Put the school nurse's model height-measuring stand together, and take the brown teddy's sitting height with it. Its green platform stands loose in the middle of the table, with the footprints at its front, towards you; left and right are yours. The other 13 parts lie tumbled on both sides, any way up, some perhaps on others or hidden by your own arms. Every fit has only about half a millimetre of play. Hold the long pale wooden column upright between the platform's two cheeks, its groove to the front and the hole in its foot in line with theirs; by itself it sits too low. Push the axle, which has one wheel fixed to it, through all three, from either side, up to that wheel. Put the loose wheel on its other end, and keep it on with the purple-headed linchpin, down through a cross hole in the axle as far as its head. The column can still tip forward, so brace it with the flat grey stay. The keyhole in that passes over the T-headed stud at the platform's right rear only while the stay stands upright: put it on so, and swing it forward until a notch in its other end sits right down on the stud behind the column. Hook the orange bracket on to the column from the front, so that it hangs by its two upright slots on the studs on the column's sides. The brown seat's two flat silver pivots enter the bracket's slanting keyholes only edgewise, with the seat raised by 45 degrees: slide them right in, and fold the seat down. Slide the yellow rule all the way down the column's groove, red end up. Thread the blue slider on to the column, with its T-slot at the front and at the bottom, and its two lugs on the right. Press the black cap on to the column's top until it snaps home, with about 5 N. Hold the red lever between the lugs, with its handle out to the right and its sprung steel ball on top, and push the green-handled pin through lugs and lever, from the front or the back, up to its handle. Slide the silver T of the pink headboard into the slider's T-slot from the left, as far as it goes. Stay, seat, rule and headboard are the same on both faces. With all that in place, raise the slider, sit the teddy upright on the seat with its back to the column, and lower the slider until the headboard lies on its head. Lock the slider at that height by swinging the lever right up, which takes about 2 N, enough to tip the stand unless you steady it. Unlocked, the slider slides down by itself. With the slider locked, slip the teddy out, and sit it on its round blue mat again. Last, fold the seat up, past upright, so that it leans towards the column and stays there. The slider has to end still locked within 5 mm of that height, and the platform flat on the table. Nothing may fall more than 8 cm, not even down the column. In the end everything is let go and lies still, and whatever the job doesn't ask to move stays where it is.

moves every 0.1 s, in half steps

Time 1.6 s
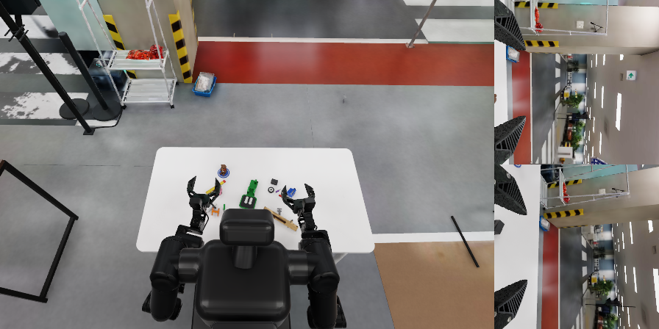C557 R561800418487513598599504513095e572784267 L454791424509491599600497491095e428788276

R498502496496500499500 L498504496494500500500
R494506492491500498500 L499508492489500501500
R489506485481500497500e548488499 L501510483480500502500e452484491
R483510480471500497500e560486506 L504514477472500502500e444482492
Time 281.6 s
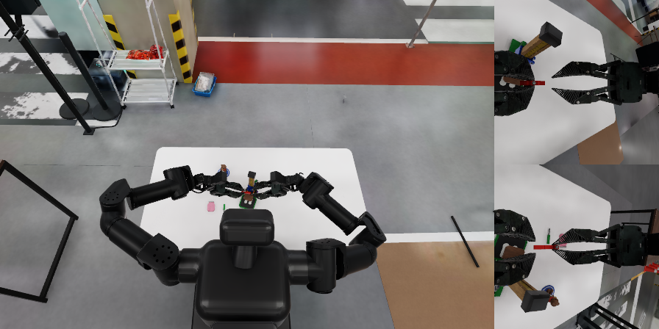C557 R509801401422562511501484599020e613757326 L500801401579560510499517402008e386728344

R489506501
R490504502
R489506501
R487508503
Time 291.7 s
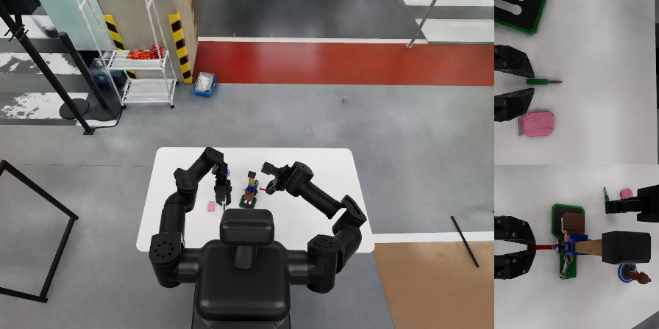C557 R530828417462591514529498596008e599756343 L472846404499597475400500502016e444745367

L503502500500500500481e516500500
L502502501502500501487
L500502500500500500491
L500502500500500500491e508502499
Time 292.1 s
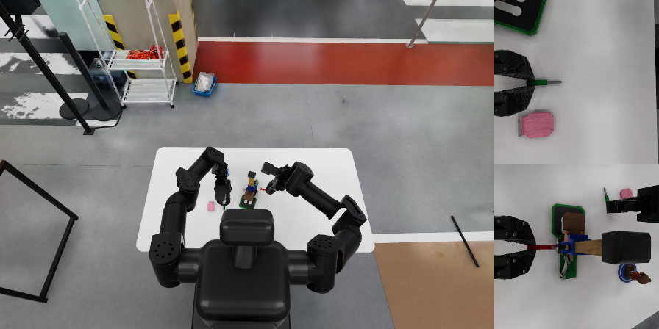C557 R530828417462591514529498596008e599756343 L473846405500597475400500502009e445745367

L500502500500500500491
hold
hold
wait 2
L499488502
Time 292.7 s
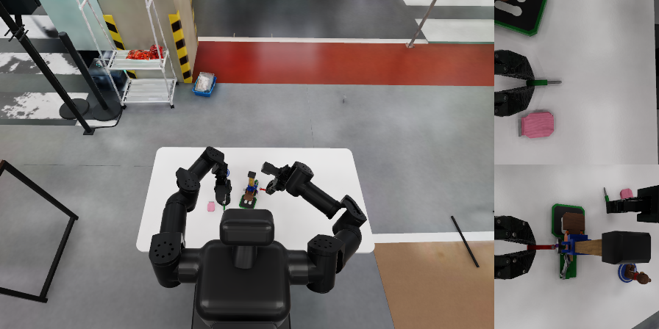C557 R530828417462591514529498596008e599756343 L472846405499597475400500502009e444744367

L499472504
L507452511504498495491
L513442516506498492491
L519452524514496486491
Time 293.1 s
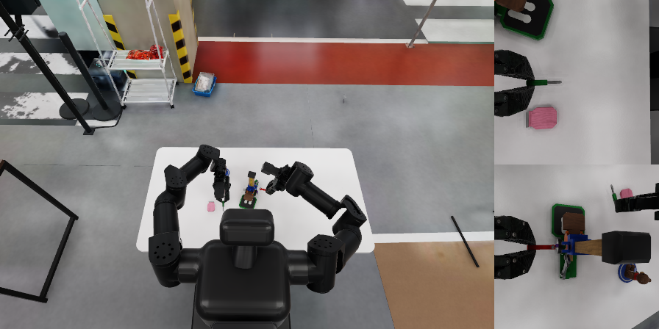C557 R530828417462591514529498596008e599756343 L473838407502598479400502499009e432741367

L526468537522492480491
L525476539525490477491
L526478540526490475491
L526478540526490475491
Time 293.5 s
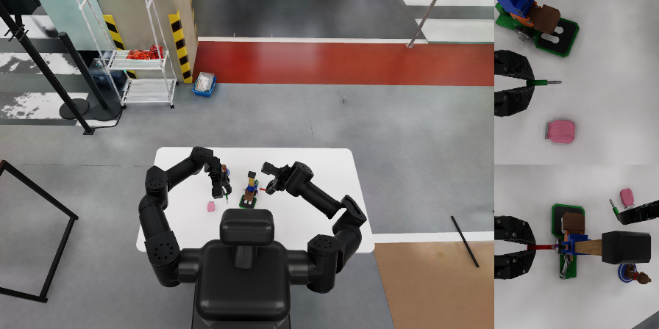C557 R530828417462591514529498596008e599756343 L477834416518598498402518493009e417738363

L525480539526490475491
L526478540526490475491
L526478540526490475491
L526478540528488476491
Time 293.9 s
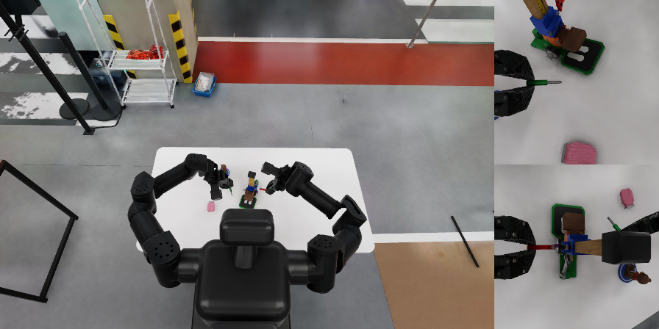C557 R530828417462591514529498596008e599756343 L481831425533593517407534491009e407739358

L525480539526488475491
L526482537526490475491
L522482539525490477491
L523482538525488477491
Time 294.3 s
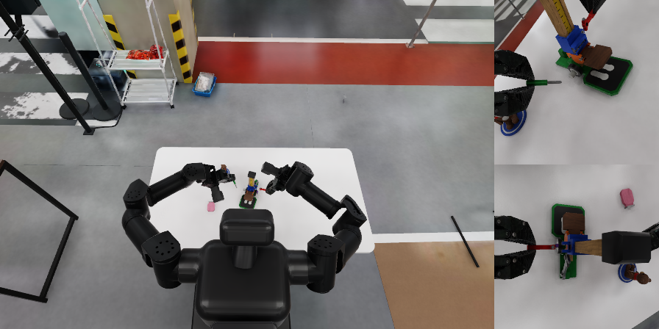C557 R530828417462591514529498596008e599756343 L485826435546579541416554491009e400744352

L522484539525488477491e490538471
L523486535525490477491e496540473
L521488531521490478491
L515492520514492486491
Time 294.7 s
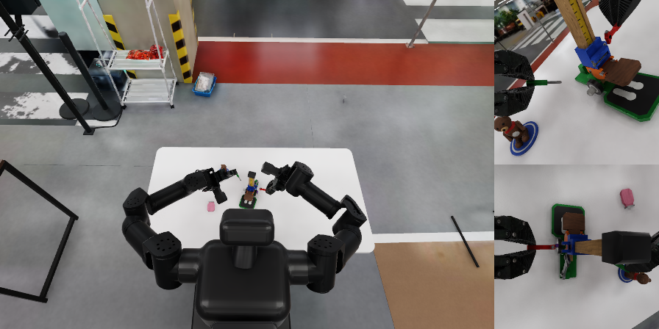C557 R530828417462591514529498596008e599756343 L489823443553563557426567495009e399750347

L514492517512494489491
L514490517512496489491
L513494516511498491491
L508496515508496494491
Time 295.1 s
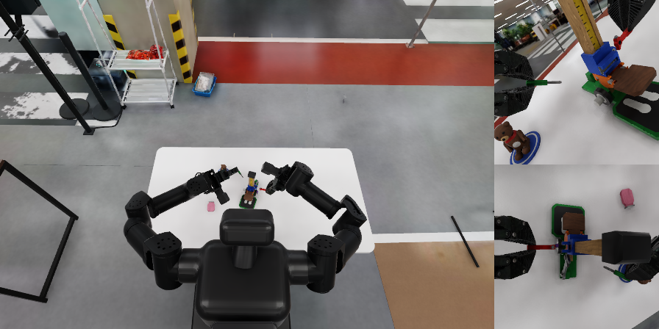C557 R530828417462591514529498596008e599756343 L491821447555555563430572498009e400753346

L507496514508496494491
L506496508505498494491
L505498507504498495491
L507494514508498494491
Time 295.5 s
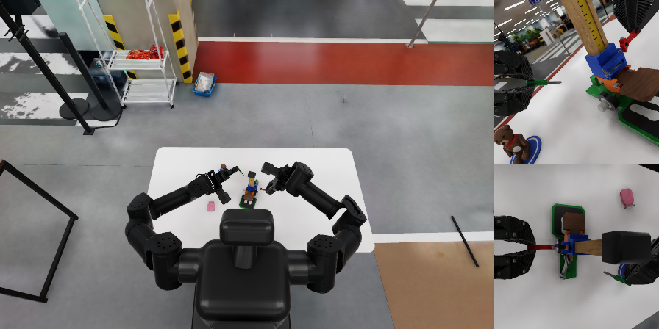C557 R530828417462591514529498596008e599756343 L491821448555550566433574500009e401755346

L508496509507498495491
L502502504
hold
L503498503
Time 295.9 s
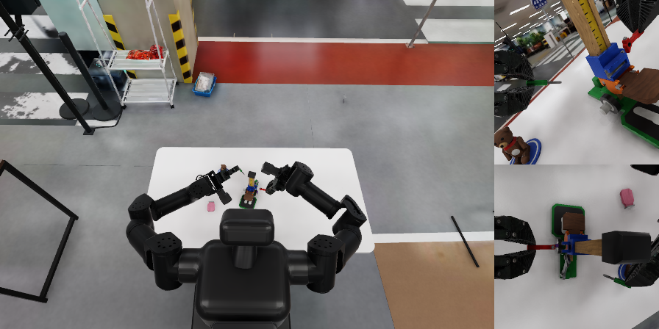C557 R530828417462591514529498596008e599756343 L492820449556547568434575501009e402756345

hold
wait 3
R495498503
R489498504498502499493
R485498503498502496493
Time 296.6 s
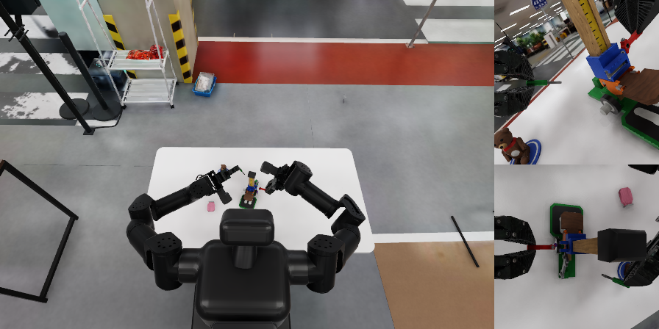C557 R529827418462591514530498596008e598756344 L492820449556547568434575501009e402756346

R489500501
R494500500
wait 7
R499500502
R497500500
R496500502
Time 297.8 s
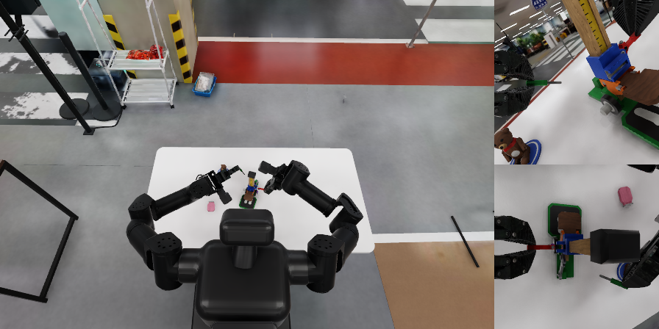C557 R527827418463592513530498595008e597756345 L492820449556547568434575501009e402756346

R496500502
hold
hold
R497500500
hold
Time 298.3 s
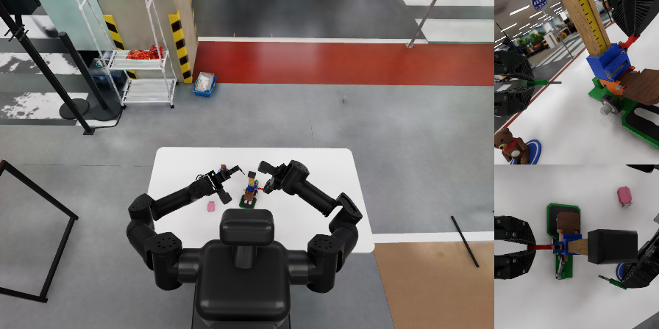C557 R527827418463592513530498595008e596756346 L492820449556547568434575501009e402756346

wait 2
R499500502
R496500502
R492500504
R489500504
